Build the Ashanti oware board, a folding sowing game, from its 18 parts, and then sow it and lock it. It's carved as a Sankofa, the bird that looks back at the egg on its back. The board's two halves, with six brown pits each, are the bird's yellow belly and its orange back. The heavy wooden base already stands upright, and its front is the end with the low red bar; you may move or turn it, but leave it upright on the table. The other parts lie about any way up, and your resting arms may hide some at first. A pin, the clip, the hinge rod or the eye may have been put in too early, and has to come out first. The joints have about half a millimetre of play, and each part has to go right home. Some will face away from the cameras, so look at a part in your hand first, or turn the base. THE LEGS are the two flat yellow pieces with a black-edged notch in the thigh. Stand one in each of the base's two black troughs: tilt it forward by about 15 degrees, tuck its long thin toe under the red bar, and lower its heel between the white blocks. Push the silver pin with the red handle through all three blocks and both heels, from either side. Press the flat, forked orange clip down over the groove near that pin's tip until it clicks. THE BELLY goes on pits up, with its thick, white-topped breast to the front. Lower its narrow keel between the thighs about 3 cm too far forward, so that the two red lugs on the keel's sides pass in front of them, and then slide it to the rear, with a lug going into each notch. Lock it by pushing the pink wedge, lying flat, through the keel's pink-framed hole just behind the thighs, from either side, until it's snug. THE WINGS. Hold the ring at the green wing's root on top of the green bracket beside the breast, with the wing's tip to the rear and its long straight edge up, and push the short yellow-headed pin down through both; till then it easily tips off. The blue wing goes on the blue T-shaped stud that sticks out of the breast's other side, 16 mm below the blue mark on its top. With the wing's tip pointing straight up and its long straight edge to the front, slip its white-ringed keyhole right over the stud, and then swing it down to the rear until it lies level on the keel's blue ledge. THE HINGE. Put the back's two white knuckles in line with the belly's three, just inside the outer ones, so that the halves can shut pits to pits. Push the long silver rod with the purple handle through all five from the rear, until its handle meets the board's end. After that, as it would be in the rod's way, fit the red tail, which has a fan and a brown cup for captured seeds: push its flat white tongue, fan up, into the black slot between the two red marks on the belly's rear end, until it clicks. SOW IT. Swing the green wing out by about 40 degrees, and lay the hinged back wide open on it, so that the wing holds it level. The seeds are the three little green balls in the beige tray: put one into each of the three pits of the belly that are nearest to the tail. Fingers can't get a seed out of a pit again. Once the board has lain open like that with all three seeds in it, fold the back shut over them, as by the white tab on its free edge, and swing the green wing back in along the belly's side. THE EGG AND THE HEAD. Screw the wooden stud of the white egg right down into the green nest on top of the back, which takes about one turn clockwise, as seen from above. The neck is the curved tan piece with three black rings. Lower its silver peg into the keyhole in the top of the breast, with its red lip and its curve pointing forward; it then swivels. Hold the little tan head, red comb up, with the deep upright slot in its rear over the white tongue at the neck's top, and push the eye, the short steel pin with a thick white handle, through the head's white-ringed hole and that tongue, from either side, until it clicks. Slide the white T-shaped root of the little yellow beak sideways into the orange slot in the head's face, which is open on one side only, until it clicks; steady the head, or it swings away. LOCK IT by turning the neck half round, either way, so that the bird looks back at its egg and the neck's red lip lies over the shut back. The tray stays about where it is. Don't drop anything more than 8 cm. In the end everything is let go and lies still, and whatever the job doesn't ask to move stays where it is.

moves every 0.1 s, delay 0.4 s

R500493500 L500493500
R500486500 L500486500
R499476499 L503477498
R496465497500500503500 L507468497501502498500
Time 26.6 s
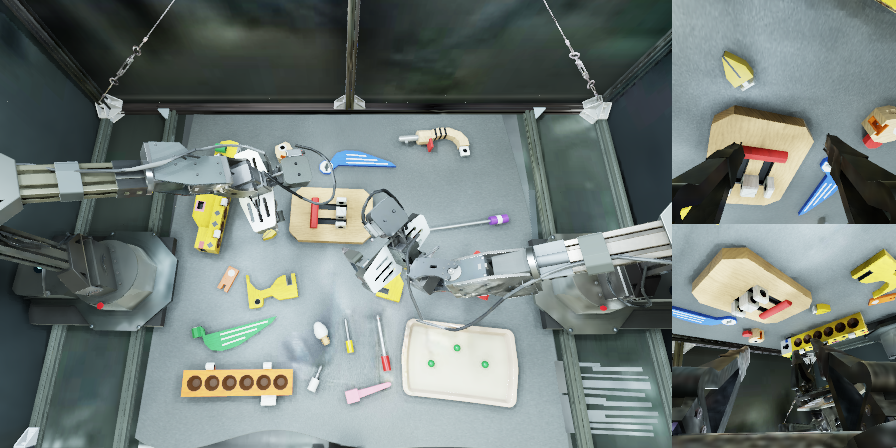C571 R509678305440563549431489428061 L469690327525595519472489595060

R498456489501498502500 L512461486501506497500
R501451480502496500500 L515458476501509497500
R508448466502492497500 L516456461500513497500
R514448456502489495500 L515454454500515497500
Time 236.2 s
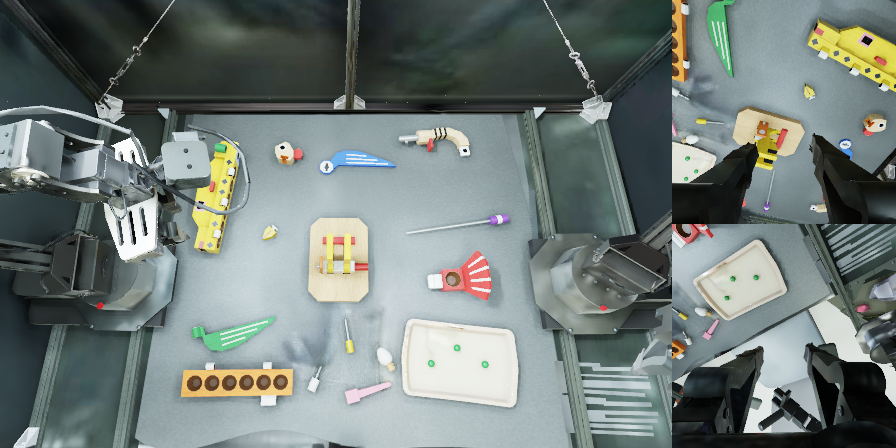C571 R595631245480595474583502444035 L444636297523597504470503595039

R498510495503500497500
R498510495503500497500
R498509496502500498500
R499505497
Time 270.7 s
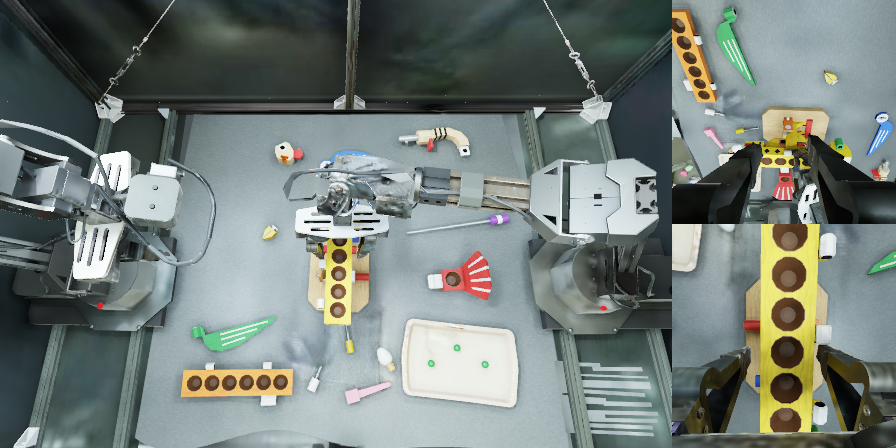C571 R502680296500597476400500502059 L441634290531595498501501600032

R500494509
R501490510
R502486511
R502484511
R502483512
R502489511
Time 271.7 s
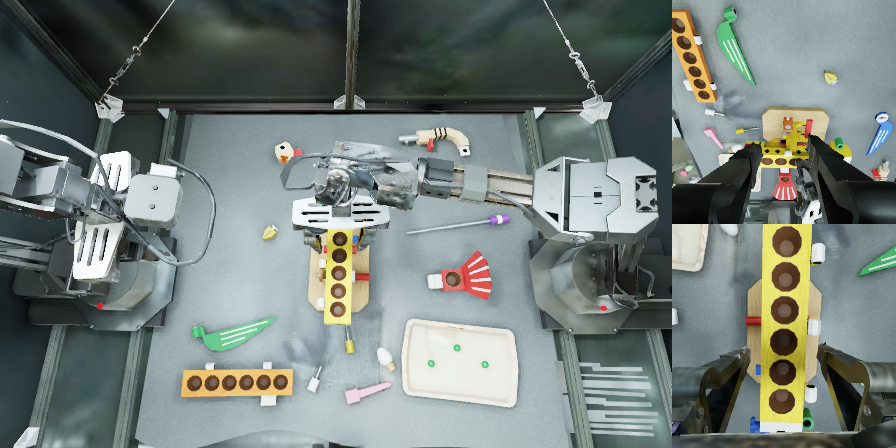C571 R502672297499597476400500501059 L441634290531595498501501600032

R501501507
R501501506
R502501504
hold
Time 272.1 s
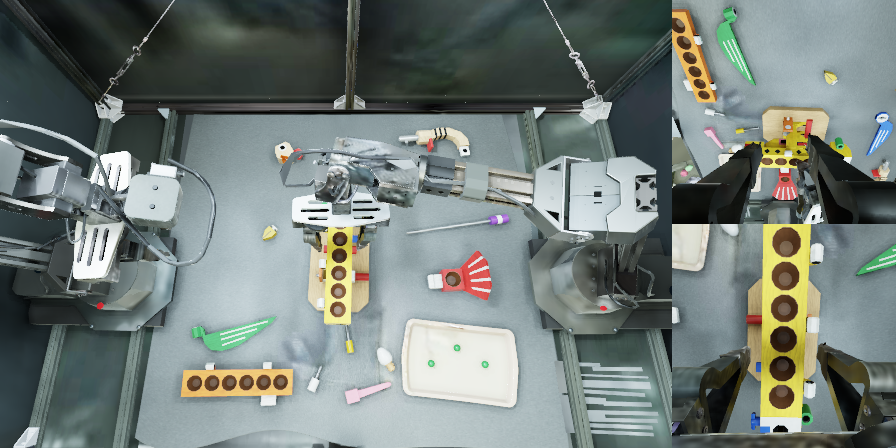C571 R502672298499597476400499501059 L441634290531595498501501600032

hold
hold
hold
R500494499501499500500
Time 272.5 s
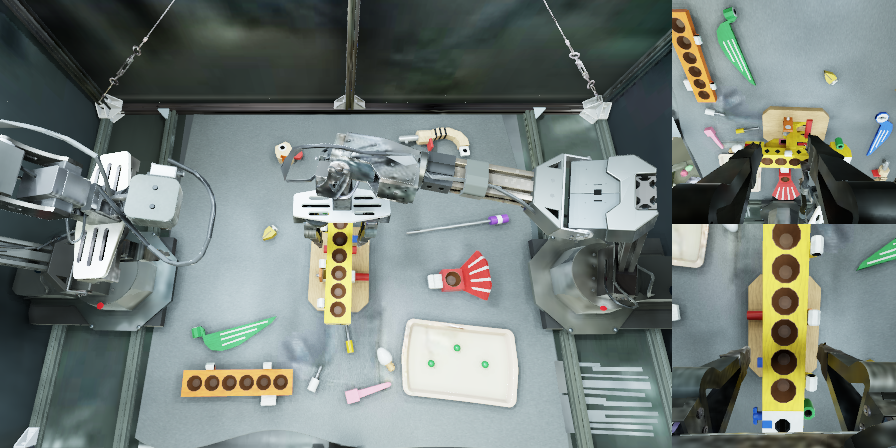C571 R502672300499597476400500502059 L441634290531595498501501600032

R498486497501497501500
R498482490502493504500
R498482483503489505500
R499483474505484507469
R499484469506481509469
R501488467507479509481
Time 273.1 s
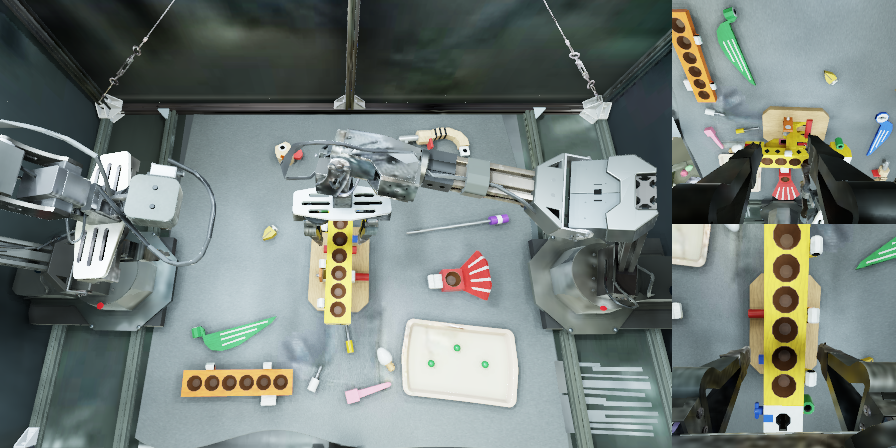C571 R502669300499597477400499501059 L441634290531595498501501600032

R503493467507479509500
R504497468508478509500
R505499469508478509500
R506501470508478508500
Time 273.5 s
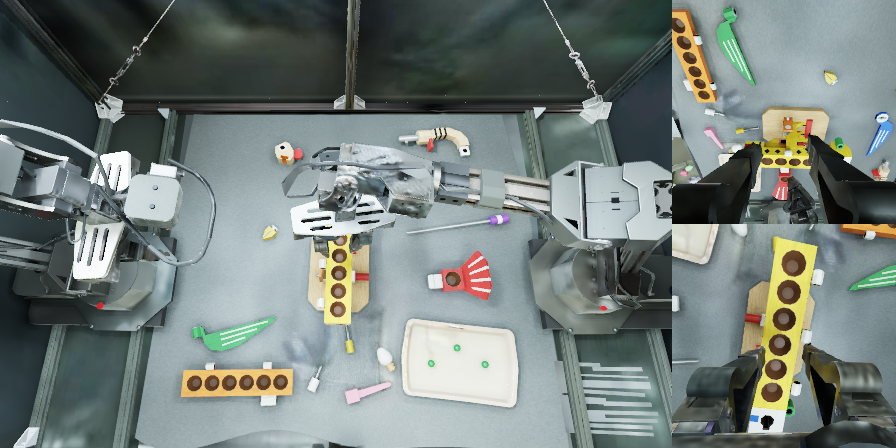C571 R501664291494598483402491481030 L441634290531595498501501600032

R506504471508479508500
R507505473508479508500
R507506472508478508500
R508507474508478508500
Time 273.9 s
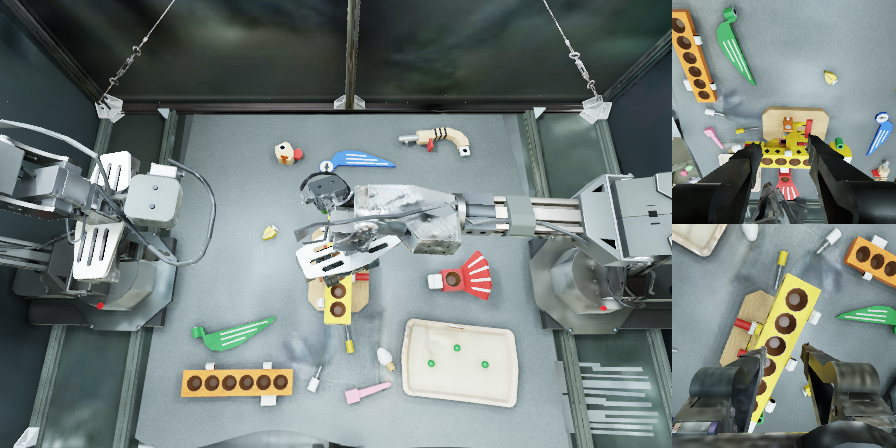C571 R503663280486599491413483453030 L441634290531595498501501600032

R508509473509478508500
R509511474509479508500
R509511474508478508500
R510512474508478508500
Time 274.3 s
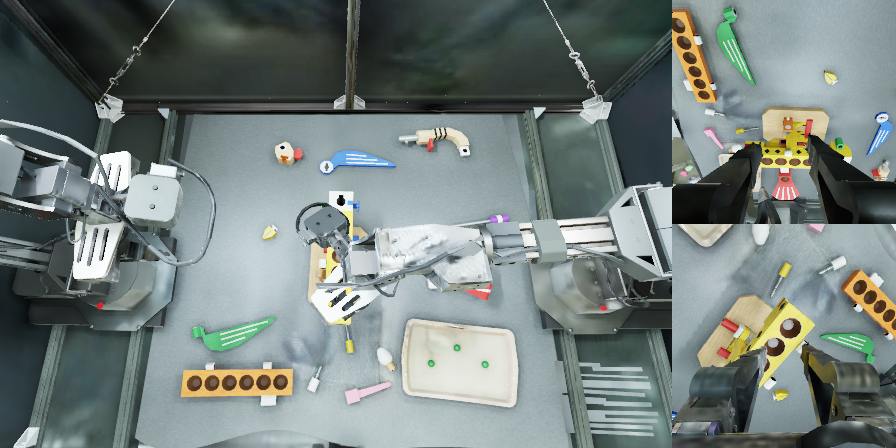C571 R505664272479598495427481434030 L441634290531595498501501600032

R510514476508478508500
R510516475509478508500
R511517475509478508500
R511518475508478508500
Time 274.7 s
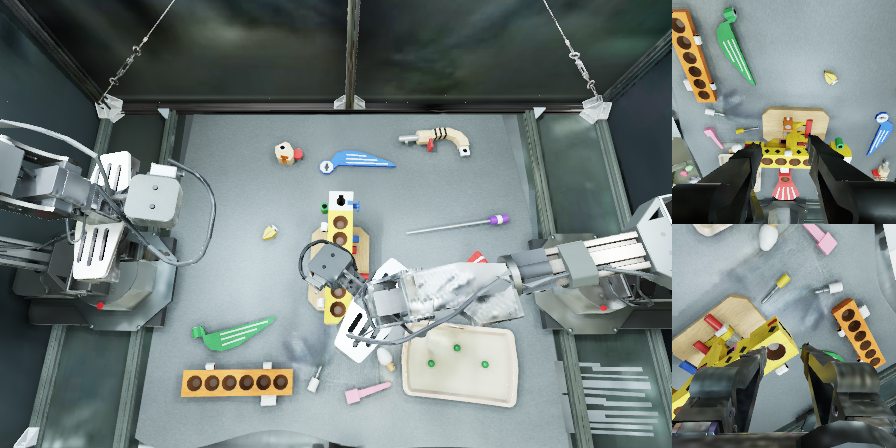C571 R508667264470595498447482417030 L441634290531595498501501600032

R512520476508478507500
R512521477508478508500
R513525477508478507500
R514527475508477507500
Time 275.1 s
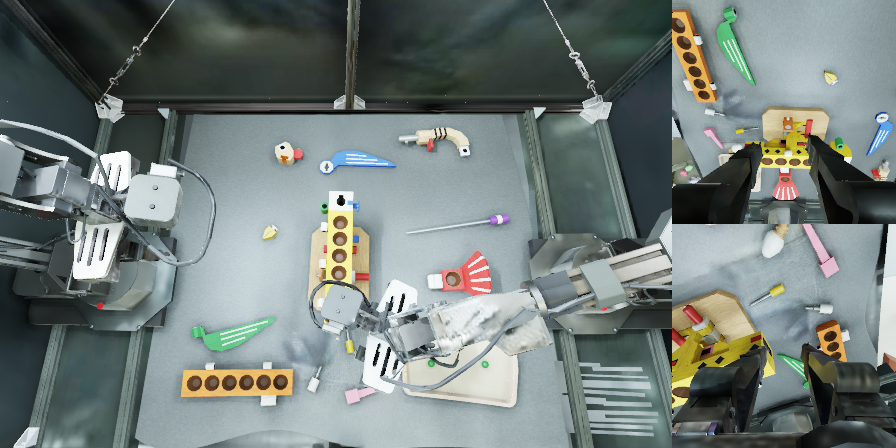C571 R511671256461592498471486405030 L441634290531595498501501600032

R515530475507478507500
R515533477506479506500
R514534478505480505500
R510526486504487503500
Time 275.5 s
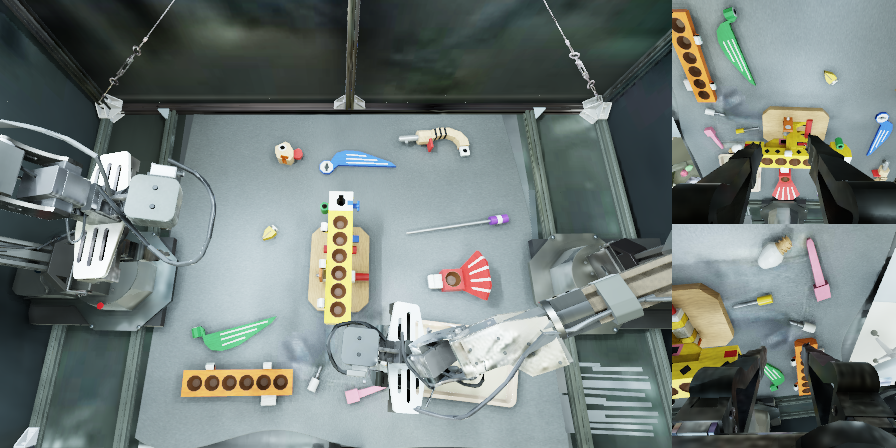C571 R515678249453588496497494400030 L441634290531595498501501600032

R510527488503490501500
R509530490502491500500
R510532490502492500500
R508524493502494499500
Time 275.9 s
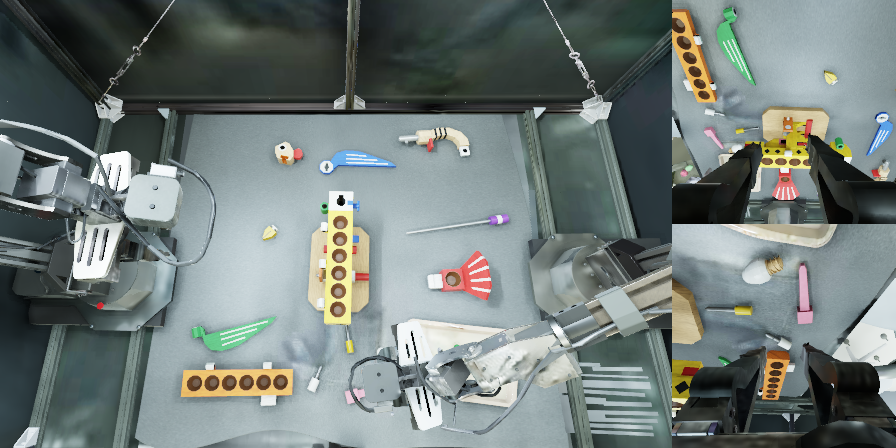C571 R518686242447584490518500402030 L441634290531595498501501600032

R507522494502495498500
R507521495501496498500
R507522496501496498500
R508521496501497498500
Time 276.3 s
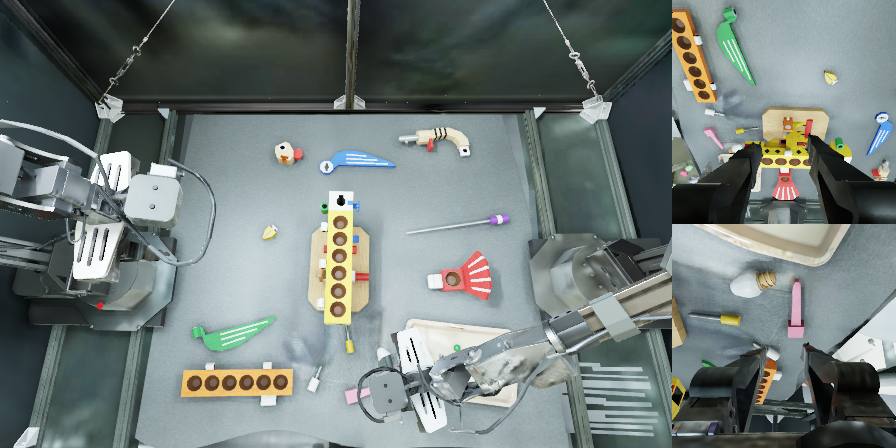C571 R520692240446583487525502403030 L441634290531595498501501600032

R507519496501497498500
R507519497501497498500
R507519496501497498500
R506519496501498498500
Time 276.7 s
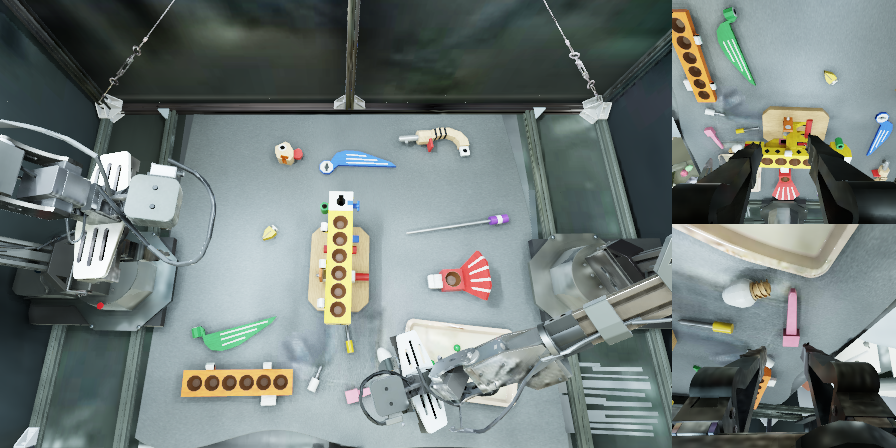C571 R520696240446583486527501404030 L441634290531595498501501600032

R506516497
R506513498501498497500
R506511498501499497500
R506510498
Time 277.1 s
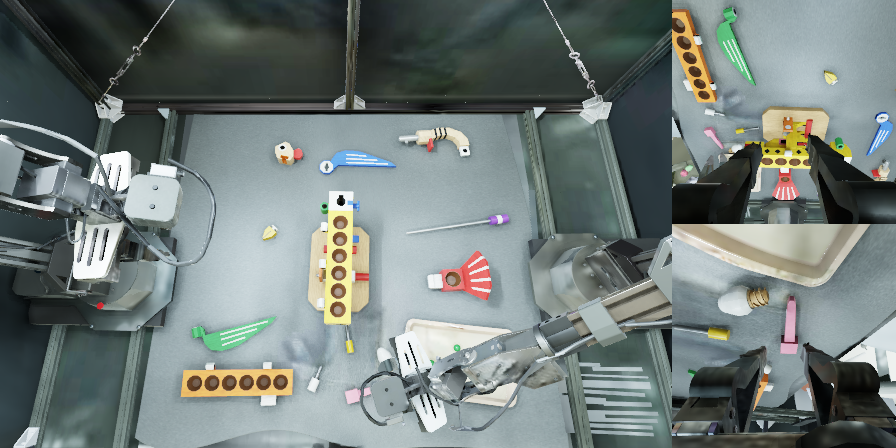C571 R520699239446583486528502404030 L441634290531595498501501600032

R505511498
R505510498
R504507498
R504505498
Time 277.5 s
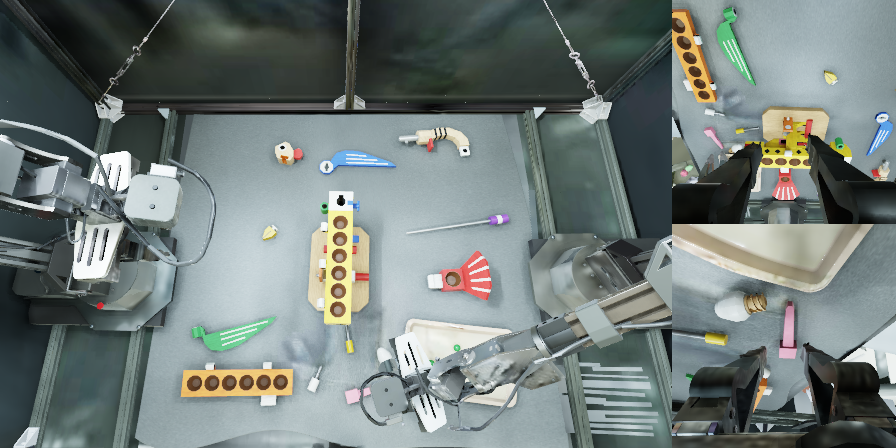C571 R521699239447584485528501404030 L441634290531595498501501600032

R502503499
R501502500
hold
hold
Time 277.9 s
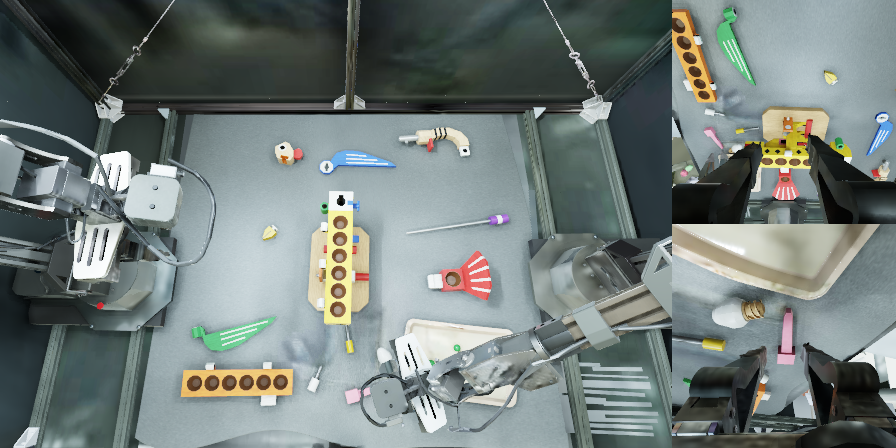C571 R522701238448584486529502404030 L441634290531595498501501600032

hold
R497505500
R494509498500502500500
R492511498
R490508496
R490503495499500502500
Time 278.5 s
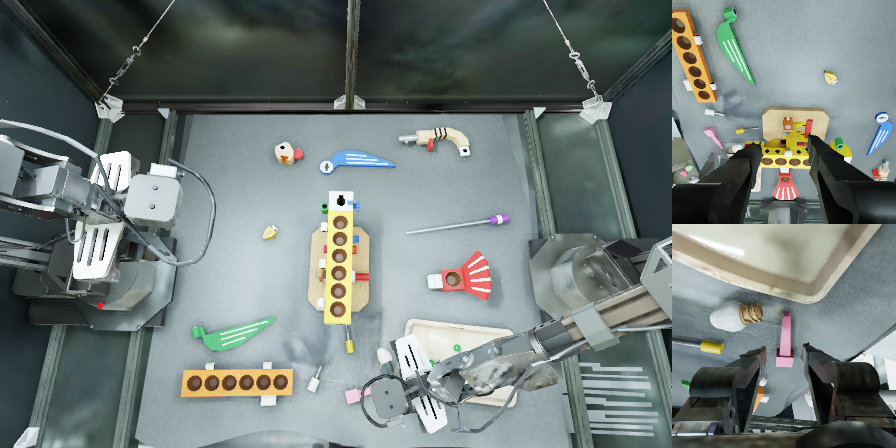C571 R522702238449585486529502404030 L441634290531595498501501600032

R490501495
R490501496
R491501497
R491501497
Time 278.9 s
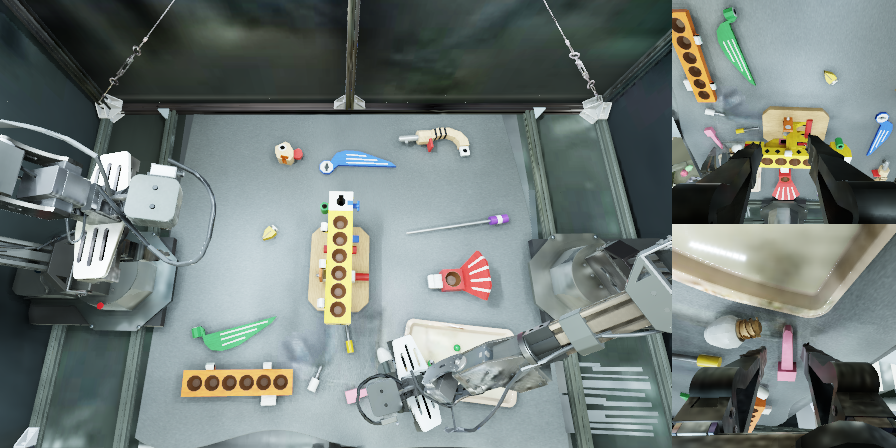C571 R521707238450586487527502404030 L441634290531595498501501600032

R490501497
R492500497
R494499499
R495499501
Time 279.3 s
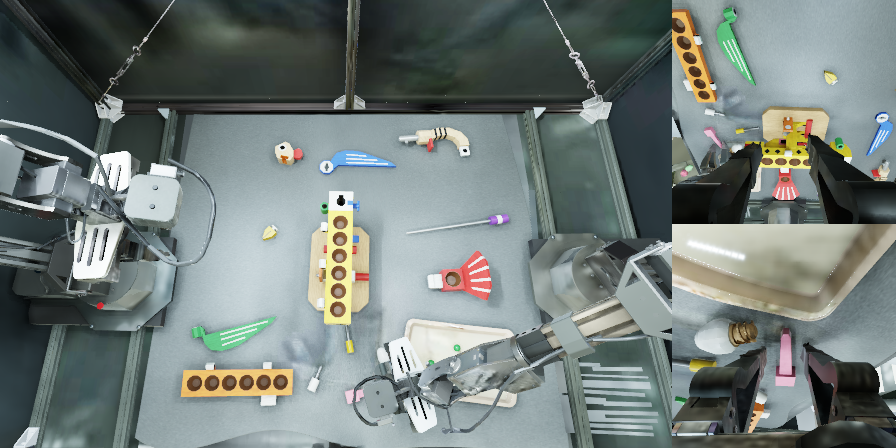C571 R519709237449585487527501404030 L441634290531595498501501600032

R496499500
R496499500
R496499500
R497499501
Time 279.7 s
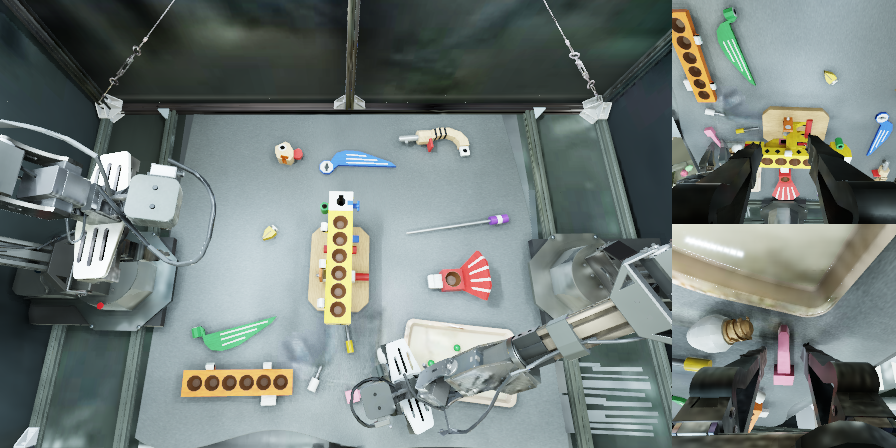C571 R518709237449585486527501404030 L441634290531595498501501600032

R498499501
R498499502
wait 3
R500500501500500500471
R500499500500500500471
R500500501500500500484
R500499500500500500490
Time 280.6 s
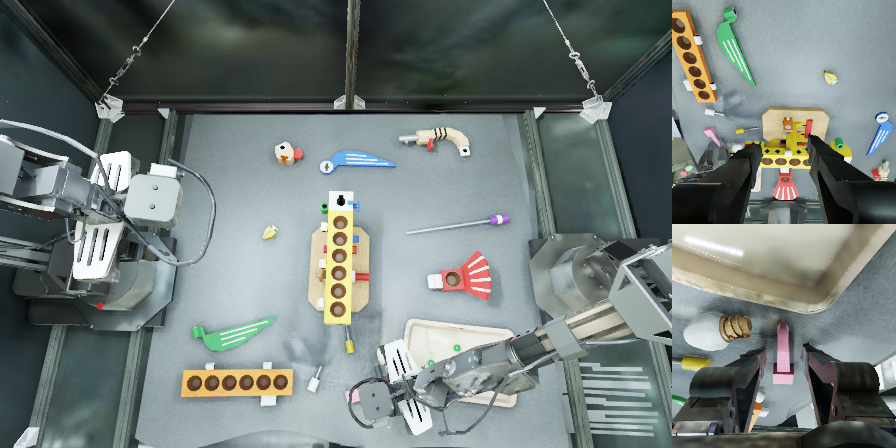C571 R517709237448585486527501404030 L441634290531595498501501600032

R500499500500500500490
R500499500500500500490
R500495500
R500491500
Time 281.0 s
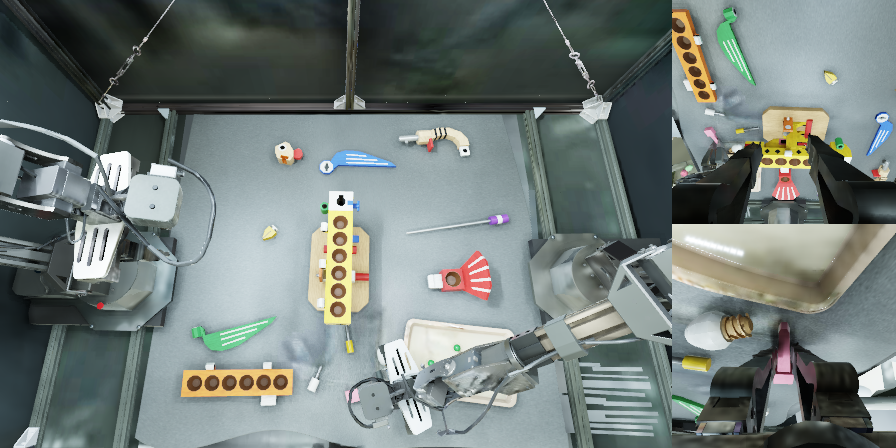C571 R517709237448585486528501404011 L441634290531595498501501600032

R500485500
R499481499
R497477497
R497477497
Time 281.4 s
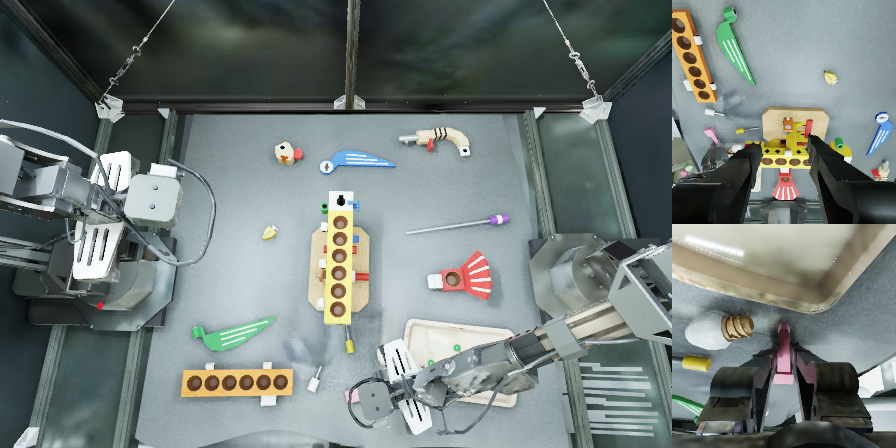C571 R518709237450585487528502404011 L441634290531595498501501600032

R497483497
R497488497
R497492498
R497492498
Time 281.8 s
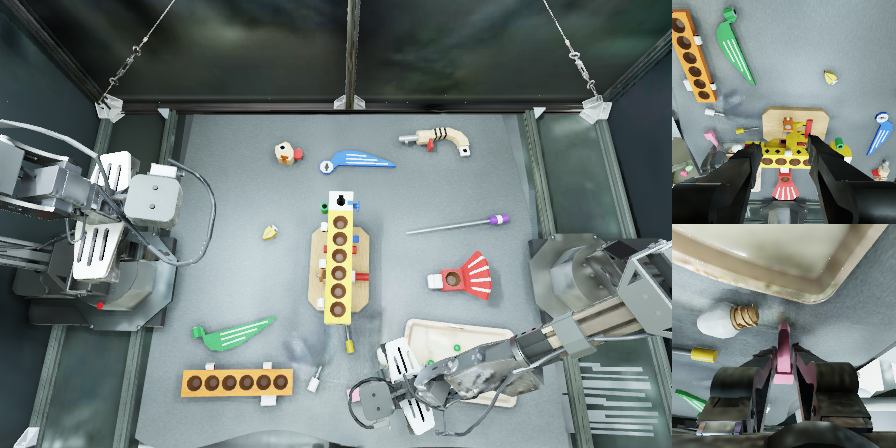C571 R518705237450586487528502404011 L441634290531595498501501600032

R497492498
R497492497
R498493497
R499496498
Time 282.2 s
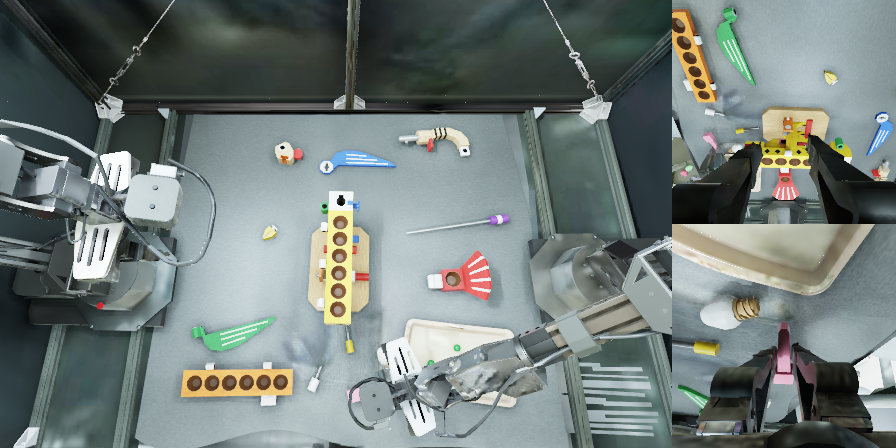C571 R518704237450586487527502404011 L441634290531595498501501600032

R499498499
hold
hold
hold
